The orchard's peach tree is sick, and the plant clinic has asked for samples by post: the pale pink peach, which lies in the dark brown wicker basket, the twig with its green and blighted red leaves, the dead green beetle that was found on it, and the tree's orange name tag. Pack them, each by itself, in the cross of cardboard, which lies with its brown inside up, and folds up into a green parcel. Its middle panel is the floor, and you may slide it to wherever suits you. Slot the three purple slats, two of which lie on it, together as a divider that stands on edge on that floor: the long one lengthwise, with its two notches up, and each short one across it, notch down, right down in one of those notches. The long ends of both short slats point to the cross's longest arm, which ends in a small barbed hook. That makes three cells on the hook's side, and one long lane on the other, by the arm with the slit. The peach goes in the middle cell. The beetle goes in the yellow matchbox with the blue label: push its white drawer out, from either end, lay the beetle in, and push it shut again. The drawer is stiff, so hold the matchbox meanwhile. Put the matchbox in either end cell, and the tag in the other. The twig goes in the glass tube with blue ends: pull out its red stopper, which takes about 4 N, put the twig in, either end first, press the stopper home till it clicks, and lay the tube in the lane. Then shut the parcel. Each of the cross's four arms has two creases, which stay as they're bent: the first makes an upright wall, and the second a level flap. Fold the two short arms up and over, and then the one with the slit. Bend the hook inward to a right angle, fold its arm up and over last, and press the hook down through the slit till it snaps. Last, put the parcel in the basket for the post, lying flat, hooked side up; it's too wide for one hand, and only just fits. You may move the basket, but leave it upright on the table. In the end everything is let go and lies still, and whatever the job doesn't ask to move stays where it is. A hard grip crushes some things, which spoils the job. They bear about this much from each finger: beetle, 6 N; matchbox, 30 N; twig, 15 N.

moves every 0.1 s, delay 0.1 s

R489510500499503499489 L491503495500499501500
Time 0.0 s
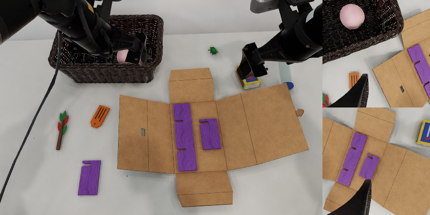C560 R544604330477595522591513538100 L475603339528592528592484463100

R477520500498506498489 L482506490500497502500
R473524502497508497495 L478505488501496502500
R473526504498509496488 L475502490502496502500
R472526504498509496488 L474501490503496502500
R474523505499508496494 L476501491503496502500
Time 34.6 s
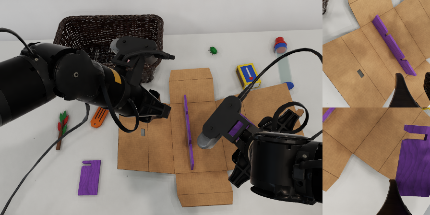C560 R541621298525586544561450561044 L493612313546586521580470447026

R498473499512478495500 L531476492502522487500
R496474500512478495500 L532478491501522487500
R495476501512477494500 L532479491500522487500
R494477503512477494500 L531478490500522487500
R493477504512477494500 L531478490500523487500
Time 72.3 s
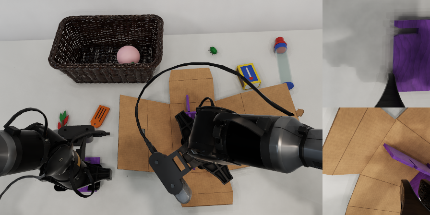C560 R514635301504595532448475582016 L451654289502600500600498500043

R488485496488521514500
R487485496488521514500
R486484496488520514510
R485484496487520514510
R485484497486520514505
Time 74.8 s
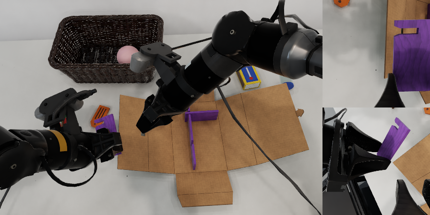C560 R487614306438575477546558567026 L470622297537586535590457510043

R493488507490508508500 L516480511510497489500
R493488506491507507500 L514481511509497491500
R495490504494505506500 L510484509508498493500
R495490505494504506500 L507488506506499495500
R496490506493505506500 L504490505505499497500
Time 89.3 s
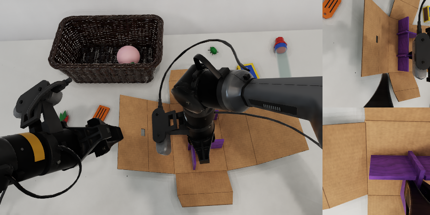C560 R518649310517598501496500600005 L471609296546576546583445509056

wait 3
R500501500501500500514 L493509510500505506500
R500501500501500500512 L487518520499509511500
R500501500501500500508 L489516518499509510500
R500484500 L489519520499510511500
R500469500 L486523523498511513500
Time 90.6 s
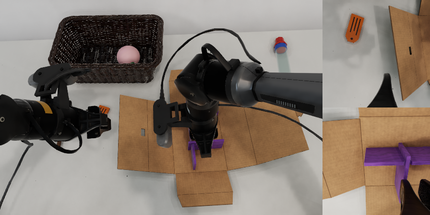C560 R519643312516599503500497600016 L462621309533588535594468490051

R515489516505517508510 L484522526499511513500
R512490514504515507505 L487518521500509511500
R512490516505516508507 L486520522500510512500
R513489518506518510506 L483522526500511514500
R510490514505515508500 L486518522500509511500
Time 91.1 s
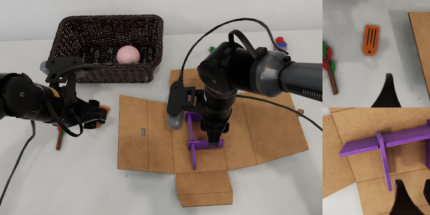C560 R525641318511599506520492598030 L456628318523592530596483478047

R511490516505516509507 L485519523500509512500
R513489518506518510506 L484522526499510514500
R511490515505515508500 L487519521499508511500
R512489517506517509500 L492511512500505507500
R514488519507519510500 L497505505500502503500
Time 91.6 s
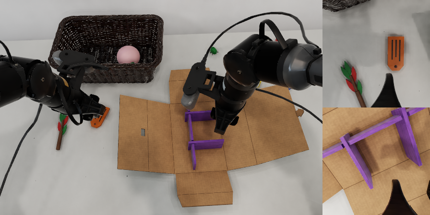C560 R530640324503599511541488590038 L451635327511596527594498466047

R517488523508522511507 L499503502
R518487525508523512507 L500503502
R518487525508523512509 L500503501
R519487525509524512506 L500503501
R519487525509524512500 L500502501
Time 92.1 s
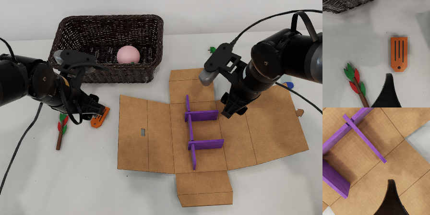C560 R538638333496598521566487574048 L450636328510596527594500465047

R519486525509524512500
R520486526509524512506
R520485526509523512506
R513487518507516509500
R512487516506515508507
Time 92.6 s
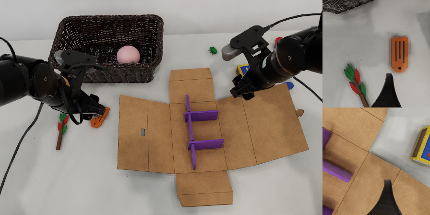C560 R546636342492594532587491548055 L450636328510596527594500465047

R511488515506514508507
R512488516506515508500
R509489512505511506500
R508489511505509505500
R508490510504508505500
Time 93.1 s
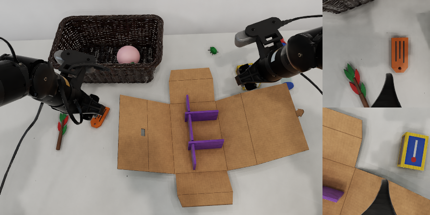C560 R550635347491592539595495532062 L450636328510596527594500465047

R508490510504508505500
R507490510504508504500
R507491510504508504500
R507491510504509504500
R507491509504507503500
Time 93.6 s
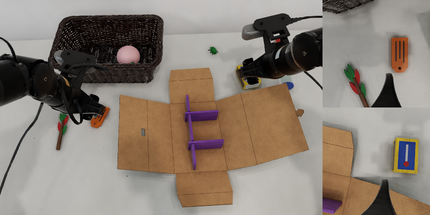C560 R552634350491590542597499523062 L450636328510596527594500465047

R505492507503504502500
R504493505503502501500
R503494504
R502494503
R502494503
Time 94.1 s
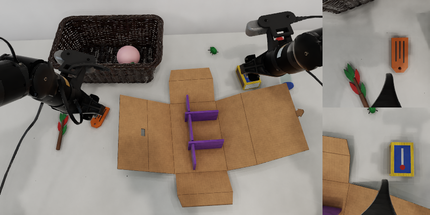C560 R553633351491589544598500518062 L450636328510596527594500465047

R502495502
R502495502
R501495502
R500496501
R499498501
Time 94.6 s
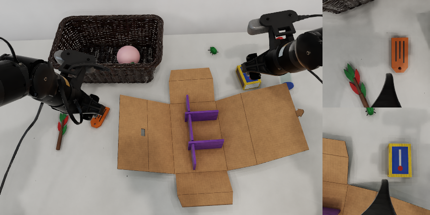C560 R553633352492589545598500518062 L450636328510596527594500465047

hold
L502514505
L503525508
L504528509
L503526508
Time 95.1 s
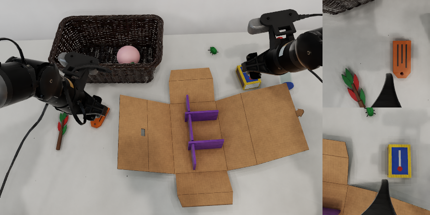C560 R553632352492589546598500518062 L451641330510596527594500465047

L502523505
L502520503
L502515502
L502513501
L502511500
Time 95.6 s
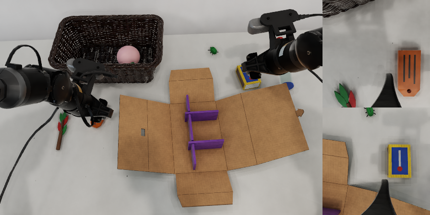C560 R553632352492589546598500517062 L451649333510596527594500466047

L502510500
L502509500
L502509501
L501508500
L501505500
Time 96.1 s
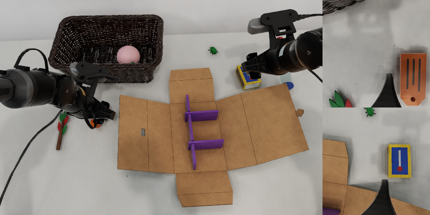C560 R554632352492589546598500518062 L452653334510596527594500466047

L501502500
hold
hold
L501501499500501500495
L501501499500501500495
L501501499500501500490
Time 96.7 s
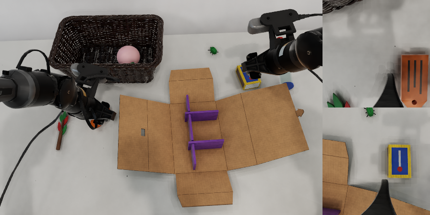C560 R553632352492589546598500518062 L452654334510596527594500466044

L501500499500500500490
L500501498500500500490
L500501499500500500490
L500501499500500500490
L499501498499500500493
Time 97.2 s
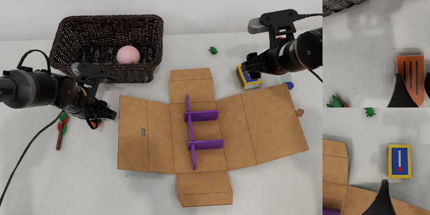C560 R553632352492589546598500518062 L452654334510596528594500465025

L499501497
L499501498
L499501498
L499501498
L499501498
L499501498
L499501498
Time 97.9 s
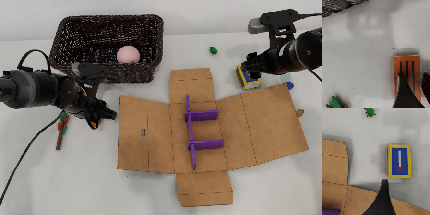C560 R553632352492589546598500518062 L452654334510596528594500465021

hold
hold
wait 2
L500499499500500500514
L500497499500500500514
L500496499500500500519
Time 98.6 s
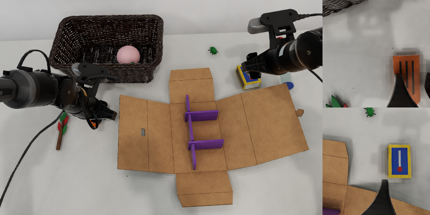C560 R553632352492589546598500518062 L452654334510596527594500465031

L500495499500500500513
L499496501495499502506
L498496504492497503500
L498497507491497503500
L498500507492497503500
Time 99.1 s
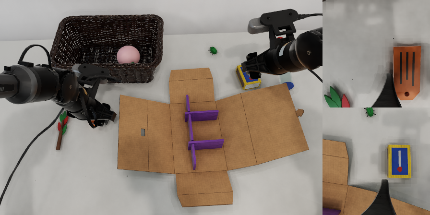C560 R553632352492589546598500518062 L452654332508598518594499467047

L499502507496499502500
L500503507
L500501508
L500500509503500501500
L500500509503500501500
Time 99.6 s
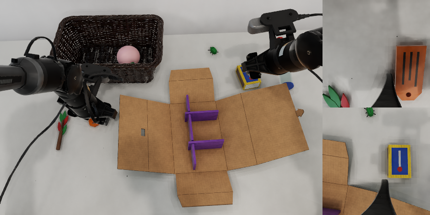C560 R553632352492589546598500518062 L451655332505599511595498468047

L501500508
L501500508
L500500508
L500500507
L501500505
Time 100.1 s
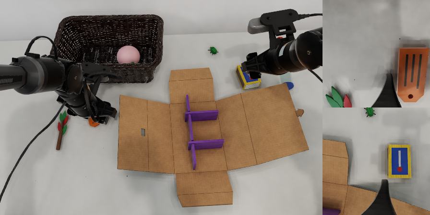C560 R553632352492589546598500518062 L451655333504599512595499469047

L501500505
L501500504
L501500503
hold
hold
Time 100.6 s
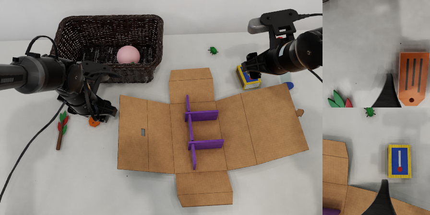C560 R553632352492589546598500518062 L451655334504599513595500469047

L500501500500500499495
L500501500500500499495
L500500499500500500490
L500500498500500500490
L500501498499500500490
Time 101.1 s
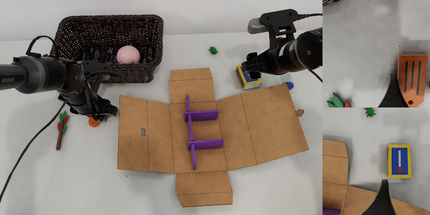C560 R553632352492589546598500518062 L451655334505599514595500468037

L499501497499500500490
L499500497499500500490
L499500497499500500491
L499501497499500500495
L499501497499500500495
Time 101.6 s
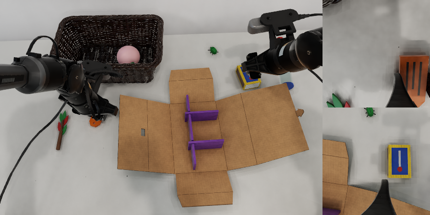C560 R553632352492589546598500518062 L452655335505599514595500468029

L499501498499500500495
L499500498499500500505
L499500498
L499501498
L499500498
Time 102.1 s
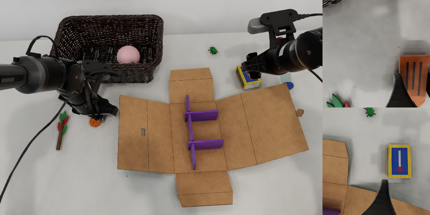C560 R553632352492589546598500518062 L452655335505599514595500468029

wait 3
L500481499
L501461498
L512446496501505501500
L525437498505510500500
L539437495506517500500
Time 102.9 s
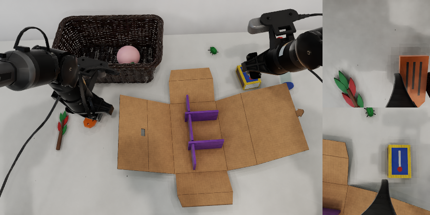C560 R553632352492589546598500518062 L451646330504600509594500467029

L547439492507521500500
L551442488507524501500
L553445486507524501500
L549453487507523501500
L544460489507521500500
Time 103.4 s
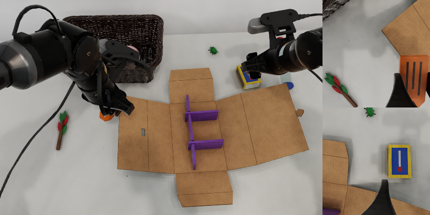C560 R553632352492589546598500518062 L469627323505599511581502441029

L538467492507518500500
L539473491507518500500
L542478490507519500500
L538481492506517499500
L539488492506517499500
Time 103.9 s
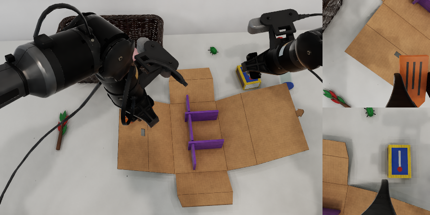C560 R553632352492589546598500518062 L484619317506599513563506422029

L541495491506518499500
L539497492506516499500
L540501493506517499500
L543505494507517498500
L543507494507517497500
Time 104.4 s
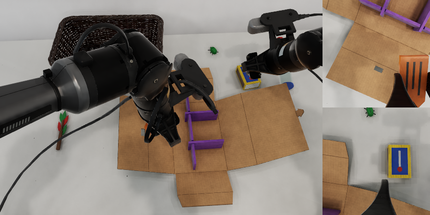C560 R553632352492589546598500518062 L496622311506599512544509410029

L544511494506517497500
L544513494506517497500
L543513494506517497500
L535506497506513496500
L532504499506511496500
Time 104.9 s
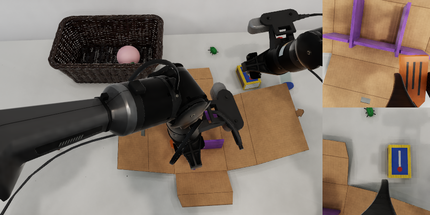C560 R553632352492589546598500518062 L509632305507599513523511403029

L529503500506509495500
L529502500505509495500
L527500501505508495500
L524499501504507496500
L523496501504506496500
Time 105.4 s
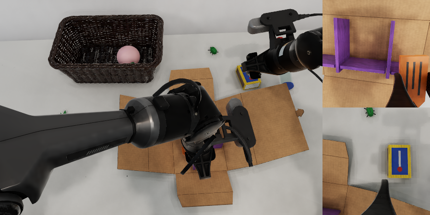C560 R553632352492589546598500518062 L514638303508599514513513402029

L522495502504505495500
L521494502504505495500
L521495502505505495500
L521495502505505495500
L520493503504504495500
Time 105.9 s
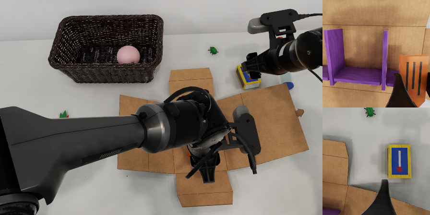C560 R553632352492589546598500518062 L517640302508599514508513401029

L517491504504503495500
L516489504504503495500
L516489504503502495500
L515489504503502495500
L515489504503502495500
L512491503503502496500
